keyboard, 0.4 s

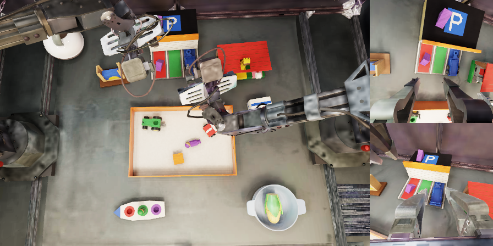R 19 604 300, -32 35 88, 94 0 34, 33. L -110 579 340, 23 96 17, 94 -27 22, 37. Camera 725, -2 98 22, 100 2 0

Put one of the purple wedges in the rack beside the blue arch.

R> a9 w2 L> d3 f6 w21 i2 e4 j4
